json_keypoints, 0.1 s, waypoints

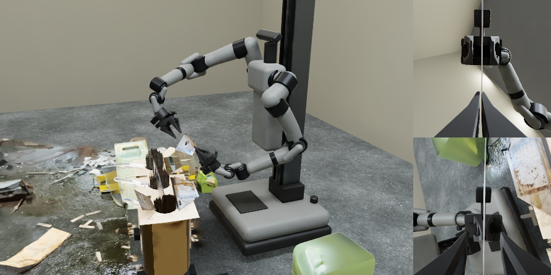R 437 -9 228, -41 64 -65, 62 -32 -72, 34. L 350 2 145, 66 -28 69, -61 33 72, 2. Camera 925 1694 854, -33 -88 -34, -94 35 0
{"right": {"points": [486.1, -86.6, 305.3, 420.1, -0.8, 247.1, 453.6, -18.0, 208.6]}, "left": {"points": [270.0, 35.2, 61.5, 343.1, 5.5, 152.5, 356.3, -1.7, 137.0]}}

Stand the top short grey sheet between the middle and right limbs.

{"right": {"points": [485.9, -86.3, 303.8, 420.1, -0.7, 244.9, 453.6, -18.1, 206.7]}, "left": {"points": [268.8, 37.9, 59.6, 342.4, 7.8, 150.0, 354.6, 1.1, 135.6]}}
